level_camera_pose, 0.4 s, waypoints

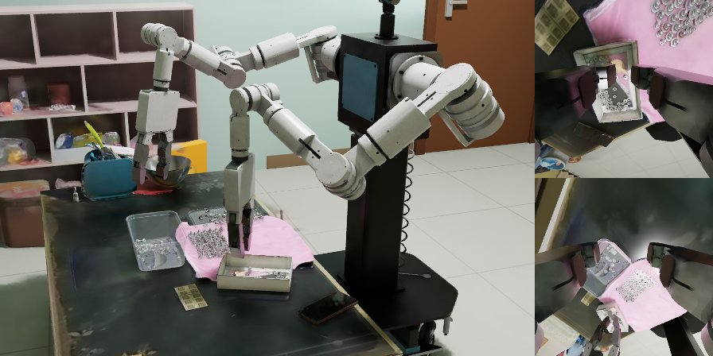R -377 692 1901, -15 98 -11, 51 17 84, 101. L -76 825 1634, -1 100 -1, 30 1 95, 39. Camera 887, 0 34 94, 100 0 0
R406673725485598489551517584101 L481706659499600499530501595039

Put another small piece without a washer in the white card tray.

L483698678498600499546502589038
